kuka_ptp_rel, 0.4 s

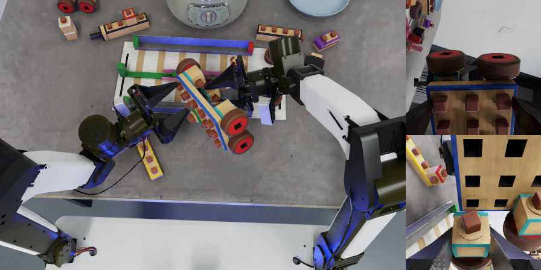R joints 16 107 70 -16 -72 -125, 345 -31 152, -12 96 -24, 26 27 93, 31. L joints -31 96 24 79 24 -112, 311 38 178, 57 -82 9, 24 27 93, 77. Camera -2 -28 795, 35 2 -94, 3 -100 -1

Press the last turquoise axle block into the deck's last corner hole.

R: PTP_REL {A1 0.57, A2 -0.75, A3 -1.47, A4 2.34, A5 0.53, A6 1.21}
R: GRIP(0.0)
L: GRIP(35.9)
